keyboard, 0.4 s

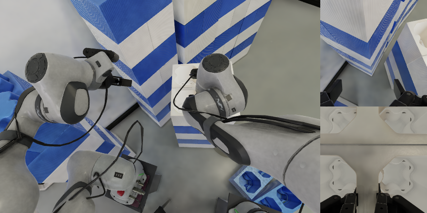R 94 687 330, 1 99 14, 100 0 -7, 28. L -255 526 383, 17 87 46, 95 -2 -31, 88. Camera 1468, -15 89 43, 99 16 0

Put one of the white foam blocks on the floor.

R> r29 x28
